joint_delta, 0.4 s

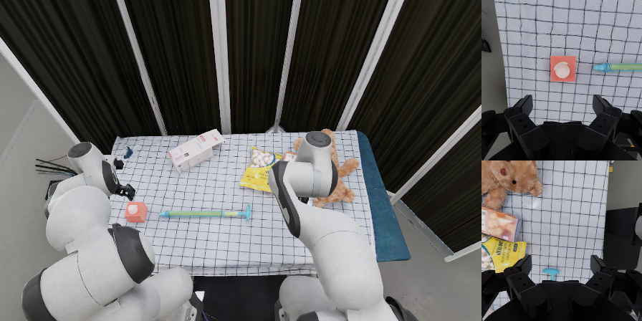R joints -10 -34 14 -151 9 118 41, 363 -221 293, 0 0 -100, -100 -1 0, 84. L joints 26 -14 5 -146 2 132 -17, 374 468 224, 0 0 -100, 1 -100 0, 84. Camera -103 -13 1211, 56 0 -83, 0 -100 0

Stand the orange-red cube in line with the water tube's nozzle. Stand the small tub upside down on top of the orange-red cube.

done
